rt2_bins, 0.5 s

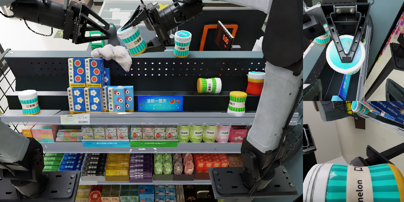R 279 29 267, -20 88 -43, -8 -45 -89, 71. L 265 97 303, 10 -93 -36, -98 -16 14, 70. Camera -244 -3 551, 71 -3 -70, -3 -100 1

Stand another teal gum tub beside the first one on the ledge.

0 129 129 127 129 129 128 100 130 125 125 126 128 128 71
